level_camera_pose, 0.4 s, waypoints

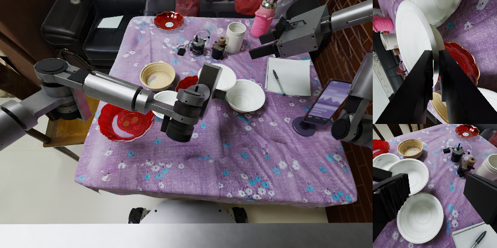R 230 380 482, -64 66 38, 53 2 85, 72. L 82 477 392, 26 71 65, -30 70 -65, 7. Base. Head 0 62. Camera 602, 0 88 47, 100 1 0
R557595370436566538553502585072 L520619348526571565470570435007 B500500500 E500500

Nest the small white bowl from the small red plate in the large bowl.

L546612345542572555455569444000
